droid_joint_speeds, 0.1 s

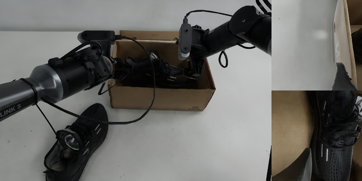R joints 15 106 -90 32 47 -93, 462 -106 161, 41 45 -79, 91 -10 41, 100. L joints -38 98 -72 44 36 -63, 421 107 161, 71 -2 -71, -2 -100 0, 39. Camera 19 38 564, 62 -2 -78, -1 -100 1

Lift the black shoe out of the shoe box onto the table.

[0.11, 0.22, -0.05, 0.02, -0.20, 0.00, 0.00, 0.11, 0.16, -0.21, -0.44, 0.06, 0.49, 0.62]
